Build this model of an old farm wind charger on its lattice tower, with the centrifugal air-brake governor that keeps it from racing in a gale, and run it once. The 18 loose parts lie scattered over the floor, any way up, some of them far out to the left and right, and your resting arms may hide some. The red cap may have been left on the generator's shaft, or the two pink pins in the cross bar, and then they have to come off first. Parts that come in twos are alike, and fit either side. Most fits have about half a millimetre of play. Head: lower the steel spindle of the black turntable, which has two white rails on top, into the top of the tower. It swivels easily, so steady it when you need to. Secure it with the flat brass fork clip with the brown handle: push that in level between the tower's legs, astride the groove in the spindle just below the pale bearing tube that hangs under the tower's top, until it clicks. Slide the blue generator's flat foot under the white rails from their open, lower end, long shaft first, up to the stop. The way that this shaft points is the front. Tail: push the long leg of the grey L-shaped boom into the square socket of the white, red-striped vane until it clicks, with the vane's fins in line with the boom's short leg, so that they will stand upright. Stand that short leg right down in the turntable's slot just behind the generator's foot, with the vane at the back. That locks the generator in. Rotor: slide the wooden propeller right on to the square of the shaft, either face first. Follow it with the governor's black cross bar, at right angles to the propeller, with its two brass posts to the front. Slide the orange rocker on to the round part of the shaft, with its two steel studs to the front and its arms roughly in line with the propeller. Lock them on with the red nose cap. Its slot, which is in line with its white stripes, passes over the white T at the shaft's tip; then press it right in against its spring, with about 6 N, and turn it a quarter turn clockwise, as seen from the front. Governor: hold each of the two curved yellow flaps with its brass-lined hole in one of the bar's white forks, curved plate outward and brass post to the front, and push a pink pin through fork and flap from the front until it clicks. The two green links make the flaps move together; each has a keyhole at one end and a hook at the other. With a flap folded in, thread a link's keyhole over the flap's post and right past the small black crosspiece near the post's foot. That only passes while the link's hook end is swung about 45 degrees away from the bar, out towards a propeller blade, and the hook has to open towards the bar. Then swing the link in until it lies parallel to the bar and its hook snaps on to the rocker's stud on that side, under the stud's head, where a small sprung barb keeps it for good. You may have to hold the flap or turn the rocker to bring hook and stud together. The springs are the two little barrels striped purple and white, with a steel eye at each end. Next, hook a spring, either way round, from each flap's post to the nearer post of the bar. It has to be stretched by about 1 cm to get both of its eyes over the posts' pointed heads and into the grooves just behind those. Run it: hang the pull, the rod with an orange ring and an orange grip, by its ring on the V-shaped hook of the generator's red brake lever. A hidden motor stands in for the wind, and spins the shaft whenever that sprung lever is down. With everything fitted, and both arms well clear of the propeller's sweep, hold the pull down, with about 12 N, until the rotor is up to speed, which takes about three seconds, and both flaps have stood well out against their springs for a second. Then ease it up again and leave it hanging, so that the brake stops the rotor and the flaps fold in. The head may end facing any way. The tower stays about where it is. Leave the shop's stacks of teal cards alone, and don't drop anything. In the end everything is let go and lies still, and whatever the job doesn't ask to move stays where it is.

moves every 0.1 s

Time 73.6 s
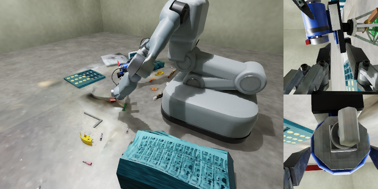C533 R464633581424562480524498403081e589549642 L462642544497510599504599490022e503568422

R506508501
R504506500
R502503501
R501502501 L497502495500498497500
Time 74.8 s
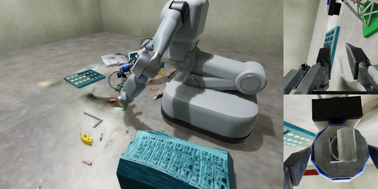C533 R465634581425563480524498403081e589549642 L453649527467519592541591496022e510563412

L493509479498488487500
L492510478498487487500
L494509479499487487500
L495510479499487487500
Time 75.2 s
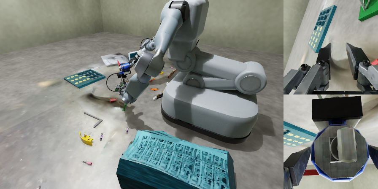C533 R465634581425563480524498403081e589549642 L449653519455528585556583502022e513560408

L493509479499488487500
L493509480499488487500
L492509479499487487500
L494509480499487487500
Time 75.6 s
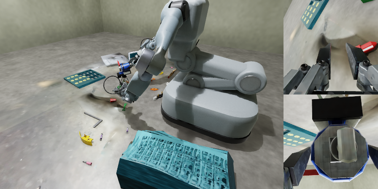C533 R465634581425563480524498403081e589549642 L444657508445540573570569515022e514556405

L493508480498487487500
L493508480499488487500
L492507480499488487500
L492509479499487487500
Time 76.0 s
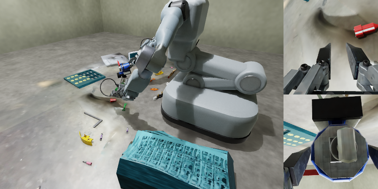C533 R465634581425563480524498403081e589549642 L440662499441553560578555529022e514552402

L492507481499487487500
L492509480499487487500
L491507480499488488500
L491508479499488487500
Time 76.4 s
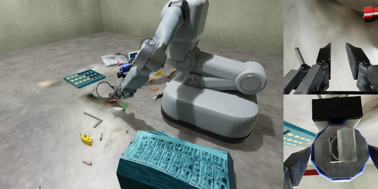C533 R465634581425563480524498403081e589549642 L437665491441564549581542542022e513550401

L490508479499487487500
L489507480499487488500
L488506482499487488500
L487506480499487488500
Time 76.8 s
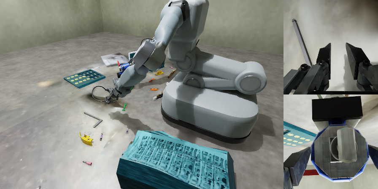C533 R465634581425563480524498403081e589549642 L434670481447577536578527557022e512549401

L486506479499487488500
L487507478499487488500
L486507478499486488500e499509505
L487508479499486488500e498511507
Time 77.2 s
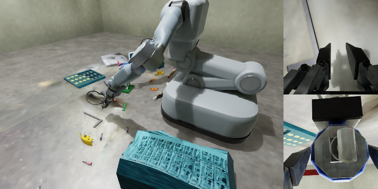C533 R465634581425563480524498403081e589549642 L430674471458588523568513573022e511551403

L487507481499487489500
L489504488499492494500
L491503491500494495500
L495505491500493493500e490500505
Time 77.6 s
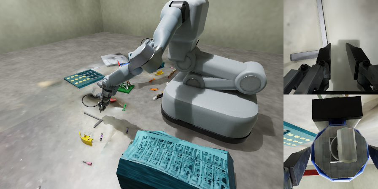C533 R465634581425563480524498403081e589549642 L427676466465592518560507579022e509553405

L492503490500493494500e488498505
L493503490499495496500
L496503492499496497500
L498503495500497497500
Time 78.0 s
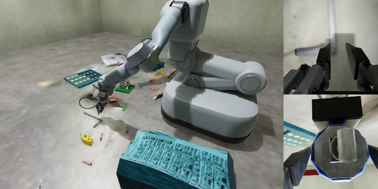C533 R465635581425563480524498403081e589549642 L425677462470594514554504584022e506553407

L497503496500496496500e489495504
L496503495500496496500e487493504
L495502492499497497500
L498502495
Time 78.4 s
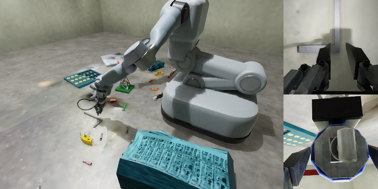C533 R465635581425563480524498403081e589549642 L423678460475596512549502587022e502552409

hold
L501501502
L502501502
L502501502
L501501501
hold
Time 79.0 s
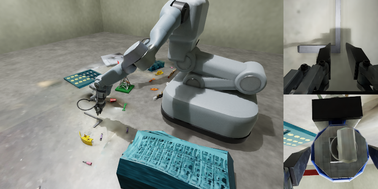C533 R465635581425563480524498403081e589549642 L423678460475596513549501587022e502552409

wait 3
L498511502
L496519503501501499500
L497518503
L493513499
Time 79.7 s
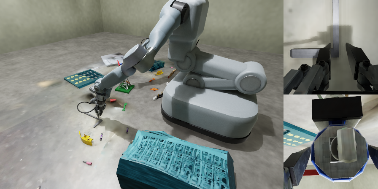C533 R465635581425563480524498403081e589549642 L423684461477596514550500587022e501556413

L494511501e489500509
L496510502e488498508
L495507498
L495506498
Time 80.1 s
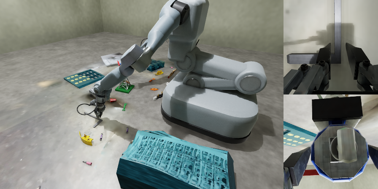C533 R465635581425563480524498403081e589549642 L422688461476596514550500587022e498557415

L497507502
L497504500
L498503500e492496503
L497503500e491495504
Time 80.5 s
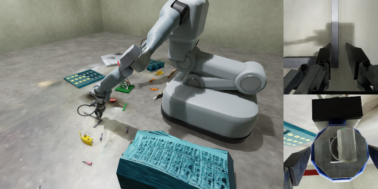C533 R465635581425563480524498403081e589549642 L422690462477596514550499587022e497557417

L496502498
L496501498
L497501500501500500478
L499500500501500500478
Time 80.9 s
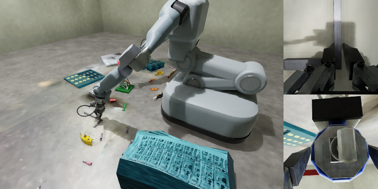C533 R465635581425563480524498403081e589549642 L421691462477596514550499587011e496557418

L498499499500500500488
L498499499500500500491
L498499499500500500491
L499499500500500500491
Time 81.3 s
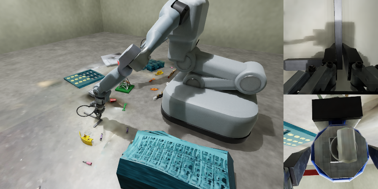C533 R465635581425563480524498403081e589549642 L421691462477596514550499587010e496557418

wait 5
R509492502 L499487501
R518483505 L499474502
R528471509 L500468520508497499491
R533462511499499500500 L506470538515494497491
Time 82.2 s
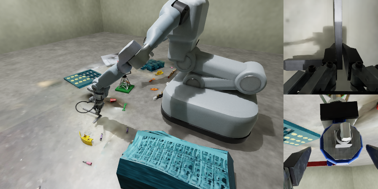C533 R474628585425564481524498403081e598543645 L421681467478595521547492588010e496552414

R525465518498497499500 L507477539515494497491
R513471522498495499500 L505481533513495497491e498490496
R507475528499495498500 L505484530512495497491e496491497
R503484518 L502490516506498499491
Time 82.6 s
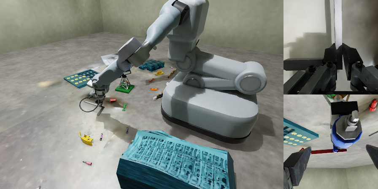C533 R481618593429565474530495405081e610533648 L423674480480591536539474588010e496549412

R501485521499498499500 L503490518506498499491
R506484524498495497500 L503486525510496498491
R504479537500496497500 L504483530512495498491
R500485524 L503491516507497498491
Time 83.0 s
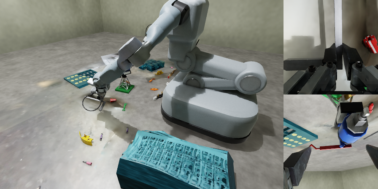C533 R483612603433568469535492407081e614527648 L424668489480587546534462586010e496548411

R500486522500498499500 L503491517507497498491
R505484524498495498500 L503487524510495498491e498496500
R503479537499496498500 L505484531512495498491e498497500
R501487525 L504491518506498498491
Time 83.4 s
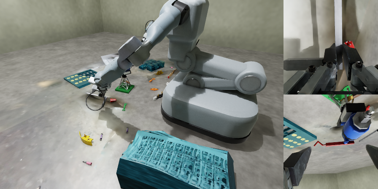C533 R485606612438569464540488409081e617523649 L425663498480581556527450582010e496548411

R500486524500497498500 L503490518507498498491
R504484525498494496500 L503486525510496498491
R500479537499495497500 L504484531512495498491
R498486524500497498500 L505491520507497498491
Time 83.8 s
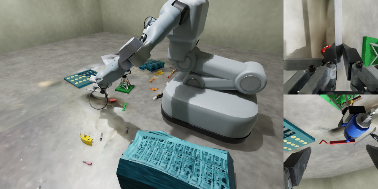C533 R487601622444571458546484412081e615521649 L426658508479574564521439577010e497549411

R489492512499495497500 L505490521508497498491
R484494504497490494500 L504485527511495497491
R481493509498491494500 L506485531512495497491
R476500501498493495500 L505485530511495498491
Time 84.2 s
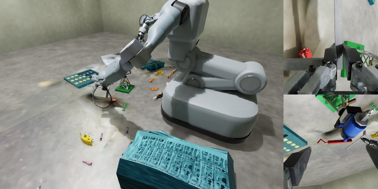C533 R482599623455574449554477419081e603521650 L427652518477565573514428568010e498551412

R473508487498493495500 L506485530511495497491
R471512479498492495500 L506483531512495497491
R482507489499496497500 L504490519508497499491
R482507490499496497500 L504491519507497498491
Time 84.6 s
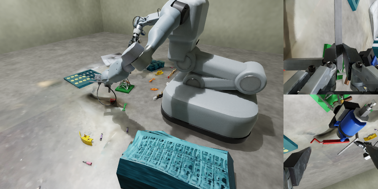C533 R473602617464574444560471425081e586523649 L429646528474555579508419559010e499554413

R478509485498494496500 L503487524510495497491
R471510477498492495500 L505483532512495497491
R482507490499496497500 L505491519507497498491
R486505495500497498500 L504489520508497498491
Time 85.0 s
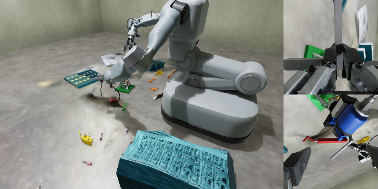C533 R465606611473575439564466431081e571524645 L430641537471546584502412548010e500558415

R486506493499497497500e472497489 L503485526511495498491
R483505486499495498500 L506484530512495497491
R491503495 L507484530512495497491
R497501502 L504482531513494497491
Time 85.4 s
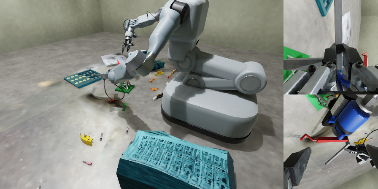C533 R460607608478575437566464434081e562524642 L431634549466532588496406533010e502564419

L505484530512495497491
L505484529512495497491
L504482530513494497491
L505484529512495497491e514524518
